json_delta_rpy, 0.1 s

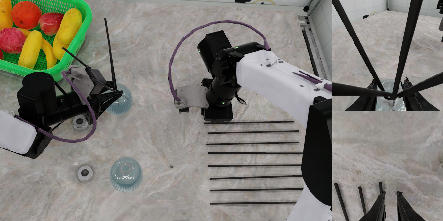R 336 -183 38, 5 3 -100, 100 -1 5, 13. L 378 54 75, 51 -84 -21, -85 -52 1, 29. Camera 4 -5 708, 45 -9 -89, -3 -100 9

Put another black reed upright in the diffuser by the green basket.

{"right": {"position": {"x": 0.3, "y": 0.3, "z": 0.2}, "rotation": {"roll": -0.2, "pitch": -0.2, "yaw": 0.1}}, "left": {"grip": 0.20}}
